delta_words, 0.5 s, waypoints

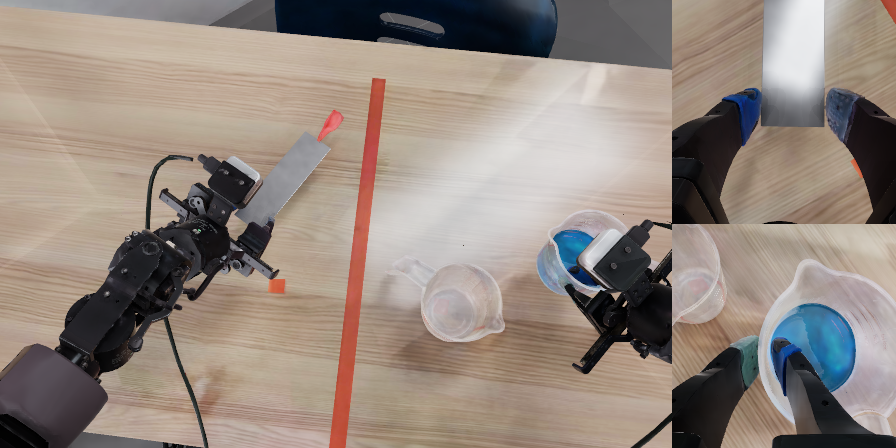R 255 634 141, -43 76 50, 67 -10 73, 6. L -105 701 241, 39 74 55, 81 2 -59, 42. Camera 763, 0 95 31, 100 0 0

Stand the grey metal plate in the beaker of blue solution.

R left 5 up 10 tipaway 0 close 6 L left 53 up 64 away 8 tipaway 15 cw 24 tipleft 15 close 14
